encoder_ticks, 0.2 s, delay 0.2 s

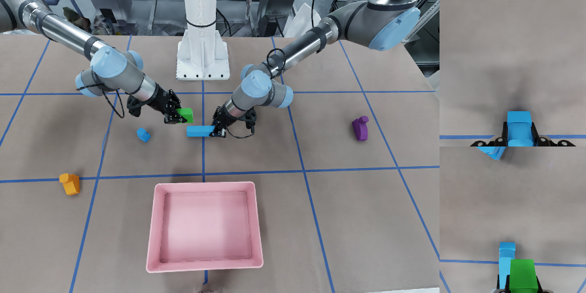R joints 31 -64 91 -44 120 170, 396 -81 93, -2 52 -85, -100 -3 1, 32. L joints -29 -128 -75 -135 -117 -168, 422 31 21, -1 -42 -91, 100 -2 0, 31. Camera 807 6 707, -41 7 -91, 6 100 5
2403,1320,3084,1549,3418,3979,32,1717,590,1191,509,721,133,31

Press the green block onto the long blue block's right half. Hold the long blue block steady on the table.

2400,1391,2990,1575,3400,4006,0,1717,588,1192,508,721,133,0
